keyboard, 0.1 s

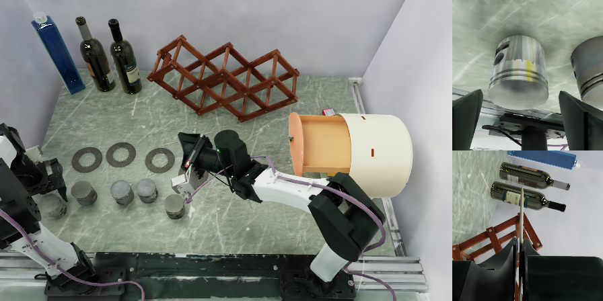R -89 740 484, -87 26 41, -28 -96 1, 2. L -463 883 353, 2 100 -3, 88 0 47, 81. Camera 944, 4 85 52, 100 -4 0

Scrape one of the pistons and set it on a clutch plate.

R> x2
